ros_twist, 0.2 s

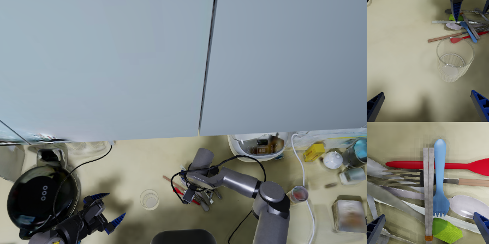R 387 -106 52, -1 2 -100, 52 85 1, 102. L 293 233 183, 52 -63 -58, -77 -64 0, 102. Camera 70 -25 1315, 46 -3 -89, -6 -100 0

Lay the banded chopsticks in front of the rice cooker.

right_twist: {linear: {x: 0.008, y: -0.008, z: 0.000}, angular: {x: -0.05, y: -0.05, z: 0.05}}
right_gripper: {position: 0.102}
left_twist: {linear: {x: 0.000, y: 0.000, z: 0.000}, angular: {x: 0.00, y: 0.00, z: 0.00}}
left_gripper: {position: 0.102}
